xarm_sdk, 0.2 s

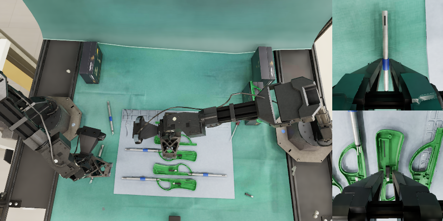R -42 23 24, 0 -1 -100, 100 0 0, 12. L -142 284 25, 17 -3 -98, -18 -98 0, 9. Camera -236 27 890, 33 2 -94, 5 -100 0
right.set_servo_cartesian([-41.9, 23.0, 24.3, -179.9, 0.8, 90.0])
right.set_gripper_position(153)
left.set_servo_cartesian([-141.6, 283.6, 25.1, 179.8, -10.1, -10.2])
left.set_gripper_position(119)

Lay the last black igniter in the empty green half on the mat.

right.set_servo_cartesian([-50.8, 4.1, 63.5, -180.0, -0.3, 97.5])
right.set_gripper_position(143)
left.set_servo_cartesian([-141.0, 259.0, 62.8, 179.0, -9.3, -16.3])
left.set_gripper_position(0)
